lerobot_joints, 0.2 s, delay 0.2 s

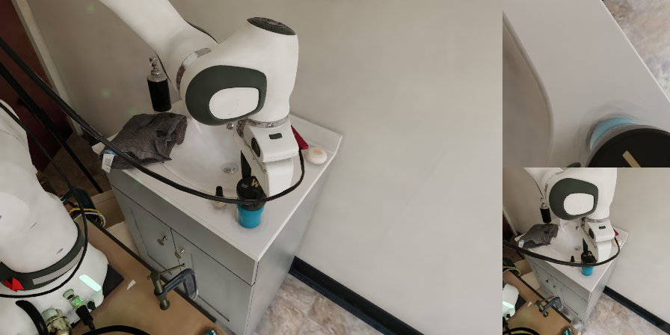R joints -23 -14 -14 -155 -7 142 51, 322 -233 101, 0 0 -100, -58 -81 0, 72. Camera -31 -419 548, 63 35 -69, 54 -84 7
{"j1.pos": -22.8, "j2.pos": -14.1, "j3.pos": -14.0, "j4.pos": -155.2, "j5.pos": -6.8, "j6.pos": 142.3, "j7.pos": 51.0, "grip.pos": 90}

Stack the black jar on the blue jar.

{"j1.pos": -22.9, "j2.pos": -14.4, "j3.pos": -13.9, "j4.pos": -155.3, "j5.pos": -6.8, "j6.pos": 142.1, "j7.pos": 50.9, "grip.pos": 100}
